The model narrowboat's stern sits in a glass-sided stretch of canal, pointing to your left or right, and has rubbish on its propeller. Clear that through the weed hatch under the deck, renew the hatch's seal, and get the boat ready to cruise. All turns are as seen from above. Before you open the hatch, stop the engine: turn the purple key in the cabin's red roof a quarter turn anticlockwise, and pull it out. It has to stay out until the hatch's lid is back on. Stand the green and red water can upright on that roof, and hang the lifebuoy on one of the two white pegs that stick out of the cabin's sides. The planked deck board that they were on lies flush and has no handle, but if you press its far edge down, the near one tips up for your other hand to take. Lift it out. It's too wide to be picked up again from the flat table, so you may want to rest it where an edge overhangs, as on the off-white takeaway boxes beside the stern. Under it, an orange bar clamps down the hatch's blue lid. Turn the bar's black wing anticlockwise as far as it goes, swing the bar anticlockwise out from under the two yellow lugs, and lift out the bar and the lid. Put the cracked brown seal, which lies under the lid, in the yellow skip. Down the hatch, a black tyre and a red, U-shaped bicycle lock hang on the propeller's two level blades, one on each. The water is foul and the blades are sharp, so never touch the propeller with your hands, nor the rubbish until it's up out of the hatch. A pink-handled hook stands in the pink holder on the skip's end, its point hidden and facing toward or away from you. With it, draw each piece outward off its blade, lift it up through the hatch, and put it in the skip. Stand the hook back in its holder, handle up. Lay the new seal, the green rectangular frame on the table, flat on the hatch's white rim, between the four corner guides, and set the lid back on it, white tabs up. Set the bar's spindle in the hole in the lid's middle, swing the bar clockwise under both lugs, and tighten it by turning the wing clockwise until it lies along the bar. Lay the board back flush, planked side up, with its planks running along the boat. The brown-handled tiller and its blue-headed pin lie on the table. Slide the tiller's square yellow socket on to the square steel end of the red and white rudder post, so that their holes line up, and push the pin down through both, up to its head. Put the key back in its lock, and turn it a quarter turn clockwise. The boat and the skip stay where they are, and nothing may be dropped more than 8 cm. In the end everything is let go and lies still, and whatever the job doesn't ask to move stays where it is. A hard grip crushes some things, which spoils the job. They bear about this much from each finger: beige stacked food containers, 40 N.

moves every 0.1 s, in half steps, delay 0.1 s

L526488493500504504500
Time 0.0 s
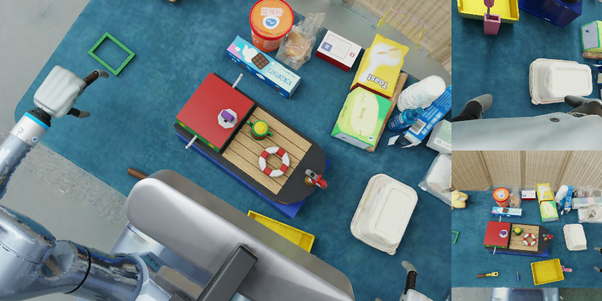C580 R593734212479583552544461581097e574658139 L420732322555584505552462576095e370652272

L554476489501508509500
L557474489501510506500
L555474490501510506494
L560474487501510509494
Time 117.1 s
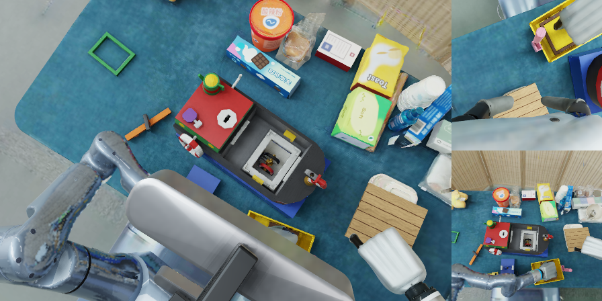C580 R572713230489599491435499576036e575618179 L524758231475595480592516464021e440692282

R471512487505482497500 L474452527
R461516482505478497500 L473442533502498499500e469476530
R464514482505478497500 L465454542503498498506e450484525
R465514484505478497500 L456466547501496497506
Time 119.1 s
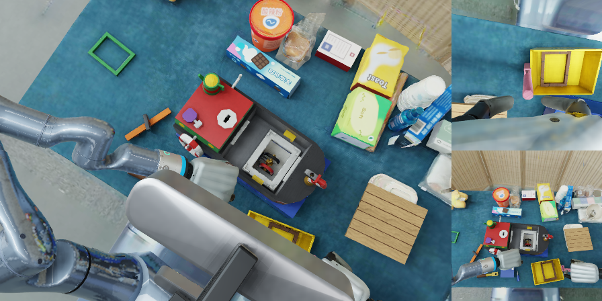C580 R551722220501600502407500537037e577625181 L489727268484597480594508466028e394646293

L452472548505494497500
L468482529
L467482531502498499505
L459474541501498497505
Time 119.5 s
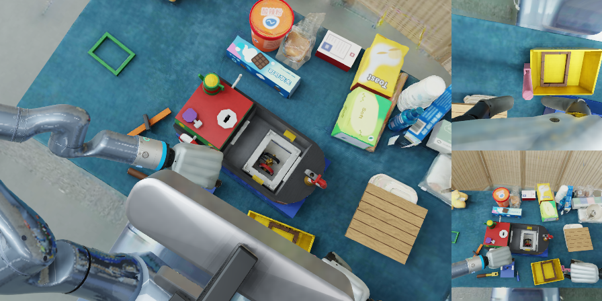C580 R551722220501600503407500537037e577625181 L482722275486597482594507468030e389634287

L453470549
L470480527
L468482529501500497505
L458478539500500496505
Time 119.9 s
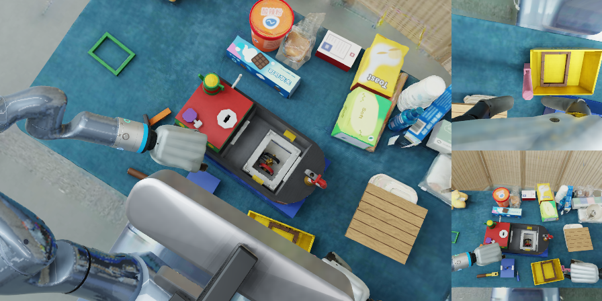C580 R551722220501600503407500537037e577625181 L475717283488598482595505469031e388623282

L448480550502498499500
L468486529
L466490530501500497505
L456488540500498496505
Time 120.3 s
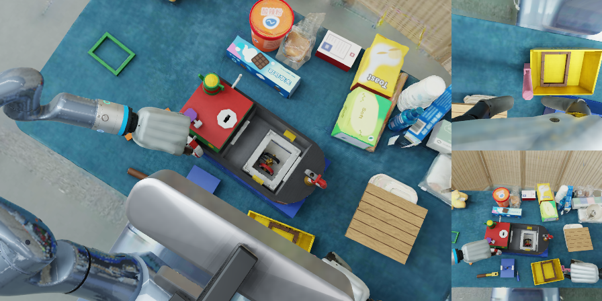C580 R551722220501600503407500537037e577625181 L467713291491598483595504470032e387619279

L447488548
L467490527
L466494530501500497505
L459496536501500497505
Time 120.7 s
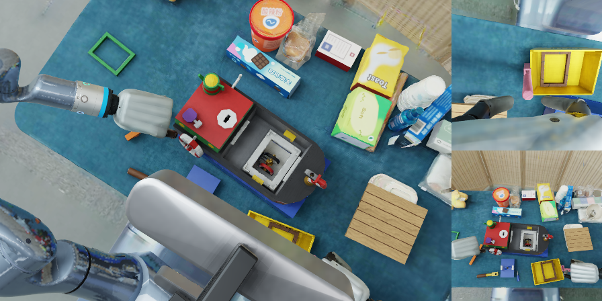C580 R551722220501600503407500537037e577625181 L459711300493598483596502471034e386619278

L457500537
L467500527501500497500
L480500514
L483502510
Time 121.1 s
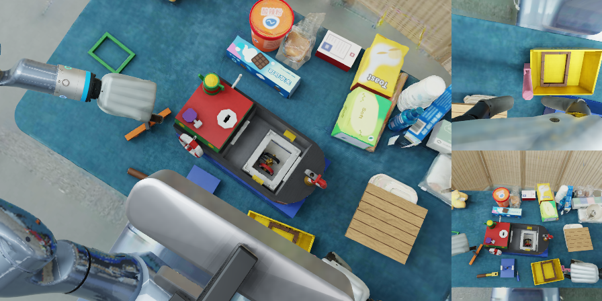C580 R551722220501600503407500537037e577625181 L452710306494599484596502472034e385621278

L483502515
L482504513
L486502508
L489502509499500498500
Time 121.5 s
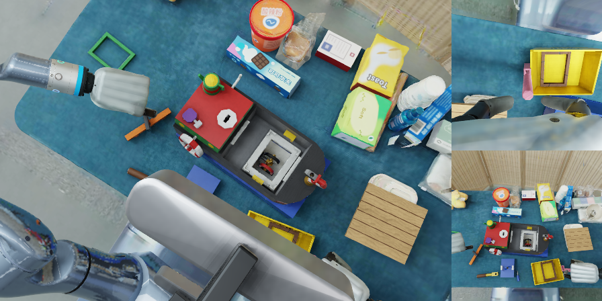C580 R551722220501600503407500537037e577625181 L449710309494599484596501472034e384622279

L489502509
L490502506
L490502506
L490502503
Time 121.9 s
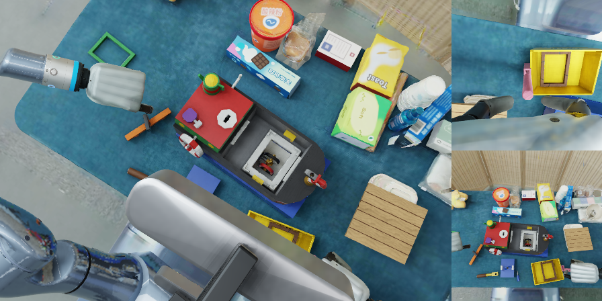C580 R551722220501600503407500537037e577625181 L447710312495599484596500472034e384624279

L494502501
L497502499
hold
hold
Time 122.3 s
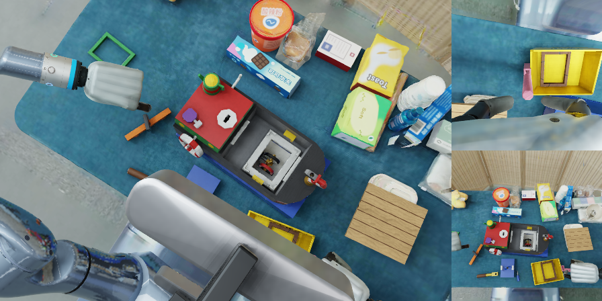C580 R551722220501600503407500537037e578626182 L446711312495598483596501472034e384624280

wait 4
R500512500
R500522500
R500522500
R501516502500500500493
R501514502500500500493
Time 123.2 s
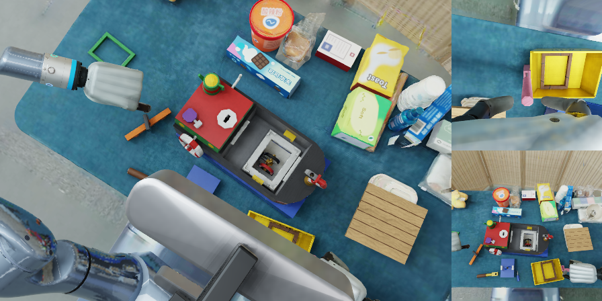C580 R551726220501600502407500537037e579629182 L446711312495598483596501472034e384624280

R501514502
R501514502
R501512502
R501508502500500500484
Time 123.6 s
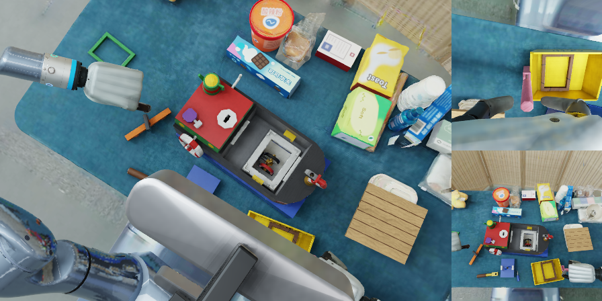C580 R551729220501600502407500537036e579631182 L446711312495598483596501472034e384624280

R501508502500500500484
R501504502500500500477
R503502501500500500483
R504500502500502500489
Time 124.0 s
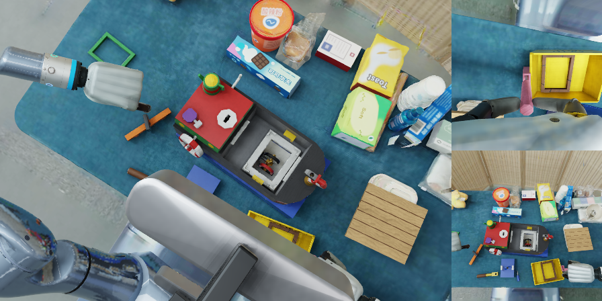C580 R551730220501600502407500536015e579632183 L446711312495598483596501472034e384624280

R501500502500502500489
R501500502500500500489
hold
hold
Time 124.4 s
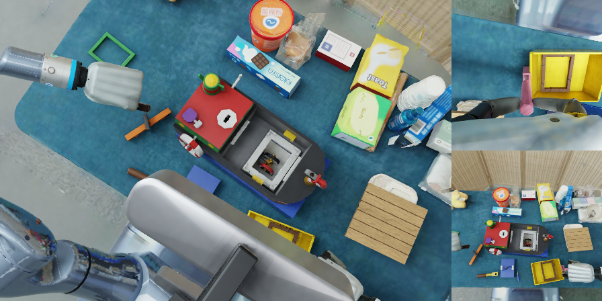C580 R551730220501600502407500537015e579631183 L446711312495598483596501472034e384624280

hold
hold
R500478500
R500456500
R501444502
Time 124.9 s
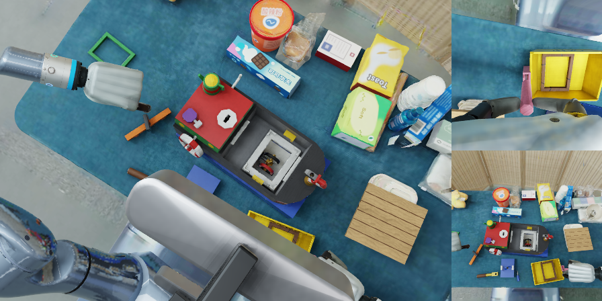C580 R551726220501600502407500537015e578628182 L446711312495598483596501472034e384624280

R500442500
R500440500
R500440500
R479440527
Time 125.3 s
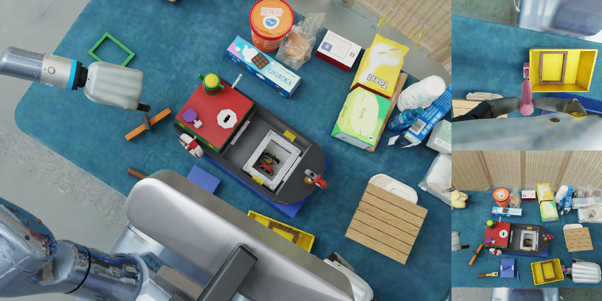C580 R551714220501600502407500537015e574618181 L446711312495598483596501472034e384624280

R455442553
R462458549
R478478530
R487490517
